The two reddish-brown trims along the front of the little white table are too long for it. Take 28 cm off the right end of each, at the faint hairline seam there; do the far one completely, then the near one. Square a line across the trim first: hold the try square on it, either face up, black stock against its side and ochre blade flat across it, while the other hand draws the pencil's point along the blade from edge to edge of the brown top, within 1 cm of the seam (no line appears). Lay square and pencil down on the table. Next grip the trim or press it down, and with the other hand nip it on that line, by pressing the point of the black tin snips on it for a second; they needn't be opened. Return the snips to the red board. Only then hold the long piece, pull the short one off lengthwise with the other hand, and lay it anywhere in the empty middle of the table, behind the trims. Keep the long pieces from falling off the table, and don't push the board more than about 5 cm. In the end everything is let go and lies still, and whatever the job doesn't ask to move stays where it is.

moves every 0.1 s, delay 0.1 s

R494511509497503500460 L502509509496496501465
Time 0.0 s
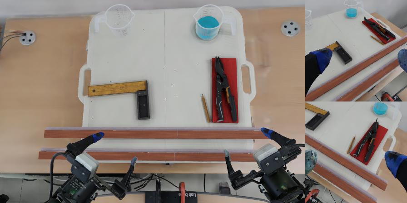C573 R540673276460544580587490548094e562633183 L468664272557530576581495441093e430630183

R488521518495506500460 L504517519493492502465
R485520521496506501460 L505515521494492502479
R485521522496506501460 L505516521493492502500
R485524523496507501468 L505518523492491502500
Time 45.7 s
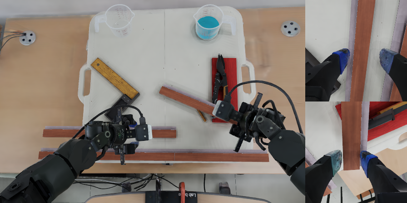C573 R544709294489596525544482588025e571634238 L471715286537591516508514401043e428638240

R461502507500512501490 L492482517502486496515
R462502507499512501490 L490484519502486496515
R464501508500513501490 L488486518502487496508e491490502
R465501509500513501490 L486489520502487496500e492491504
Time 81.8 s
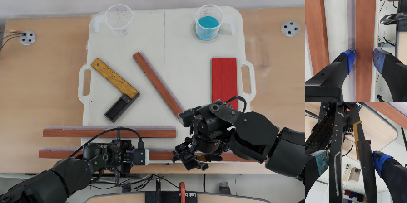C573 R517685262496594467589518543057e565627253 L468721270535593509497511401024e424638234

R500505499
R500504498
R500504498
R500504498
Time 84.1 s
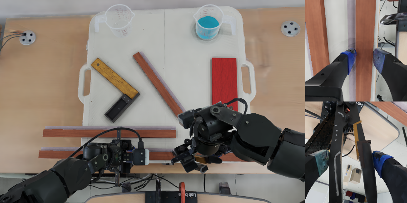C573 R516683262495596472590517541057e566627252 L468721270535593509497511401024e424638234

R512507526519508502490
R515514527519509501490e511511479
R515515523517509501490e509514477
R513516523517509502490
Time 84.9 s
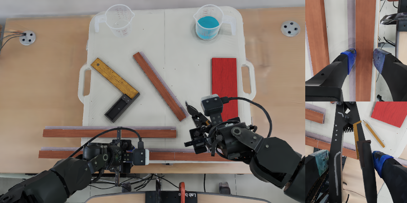C573 R525693283490596526597503525057e572632239 L468721270535593509497511401024e424638234

R514515526518510502490
R512516524517508502490
R513514527519508501490
R515513529520509501490
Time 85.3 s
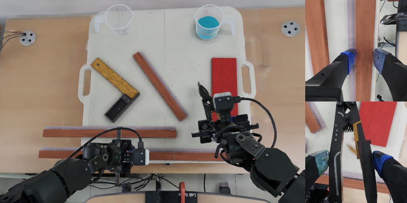C573 R532701295495585553599500510057e569639231 L468721270535593509497511401024e424638234

R514514528519509501490e480520485
R514514527518508501490e476520488
R513514527519509501490
R515513528519509501490
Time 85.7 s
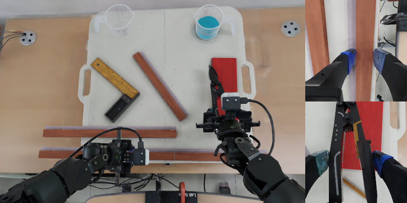C573 R536707304500571571600500500057e562645227 L468721270535593509497511401024e424638234

R514512529519509501490
R509514519512505500490
R504515512505502499490
R501510509503500499490
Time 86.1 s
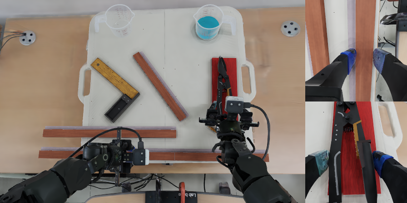C573 R540716310506558581600502491057e552649230 L468721270535593509497511401024e424638234

R501505510504500499490
R502502509503500500490
R501501507
R501500504500500500519
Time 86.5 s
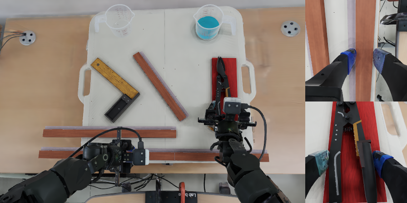C573 R540719312506554584600501492058e546650234 L468721270535593509497511401024e424638234

R501500503500500500519
R501500502500500500516
R503500501
R504500501
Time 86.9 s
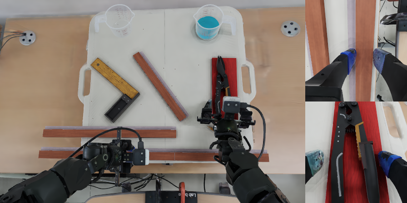C573 R539719313505554584600502492075e545650234 L468721270535593509497511401024e424638234

R504500501
R503500501
R503490498499498499500
R504479495498496498500
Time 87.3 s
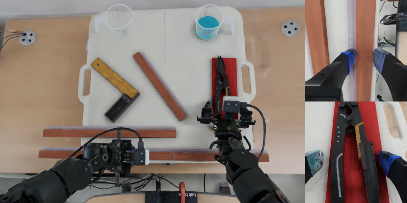C573 R539718313505555584600502492075e547649234 L468721270535593509497511401024e424638234

R506476490498489496500
R503481486497483494500
R506486484496481493500
R506487483496481493500
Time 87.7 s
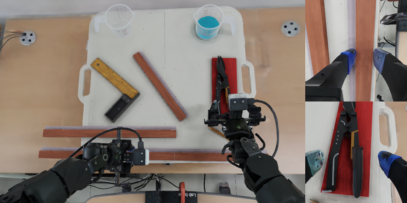C573 R542710310496558581600496507075e560646228 L468721270535593509497511401024e424638234

R508491481496482493465
R507495480495481494465
R508499478495481493478
R510500478495482493495
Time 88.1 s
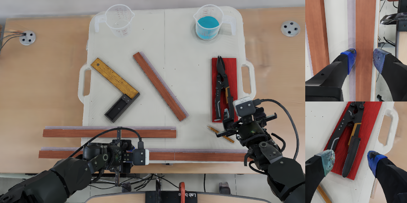C573 R545707303482564574594489533043e571640225 L468721270535593509497511401024e424638234

R510502477495482493500
R510502477495482493500e513487493
R509500478495482494500e512487494
R510500478496483494500
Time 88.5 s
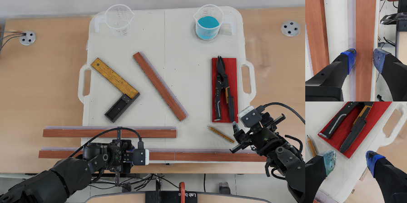C573 R549707295470572563581484556041e577634224 L468721270535593509497511401024e424638234

R511500478496482493500
R509501477495482494500
R509500479495482494500
R510498481496482494500
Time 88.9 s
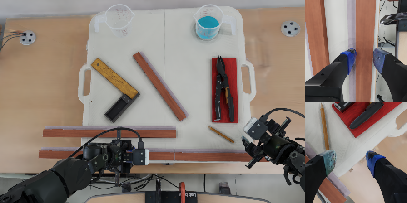C573 R553708285464579549563482576041e581629223 L468721270535593509497511401024e424638234

R510498481496482494500
R510499480496482494500
R510499480496482495500
R511499480495483494500
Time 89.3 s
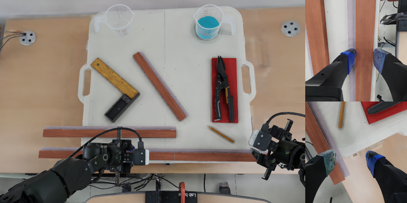C573 R557708277460585534540483590041e583624223 L468721270535593509497511401024e424638234

R511499481495483494500
R510499482496483495500
R506499488498490497500
R507500490498492497500
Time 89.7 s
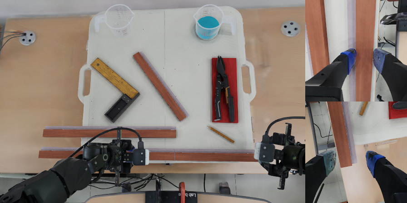C573 R560708270460590520517486598041e585621224 L468721270535593509497511401024e424638234

R506499489497490497500
R504499489497491497500
R504499491498493497500
R502499493498495499500
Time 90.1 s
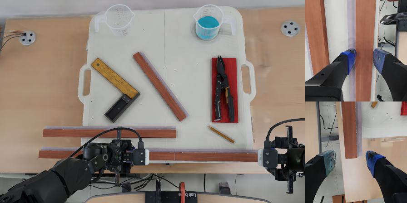C573 R563708267464592513506489599041e585620224 L468721270535593509497511401024e424638234

R499502497
R499505500
R498507500
R496507500
